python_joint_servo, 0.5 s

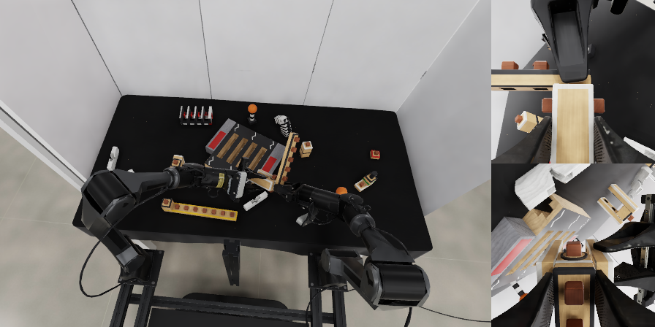R joints -2 64 -17 88 51 100, 210 -140 133, 45 77 -44, -46 63 63, 31. L joints -44 97 -47 67 -39 7, 226 -74 137, 12 -92 -38, -68 20 -70, 30. Camera -158 -24 922, 50 0 -87, 3 -100 2
right.servo_j([-0.027, 1.112, -0.301, 1.534, 0.890, 1.746])
right.gripper.move(0.031)
left.servo_j([-0.762, 1.692, -0.824, 1.178, -0.681, 0.119])
left.gripper.move(0.030)

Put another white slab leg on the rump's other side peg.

right.servo_j([-0.007, 1.097, -0.304, 1.541, 0.915, 1.730])
right.gripper.move(0.000)
left.servo_j([-0.754, 1.707, -0.839, 1.234, -0.656, 0.054])
left.gripper.move(0.000)
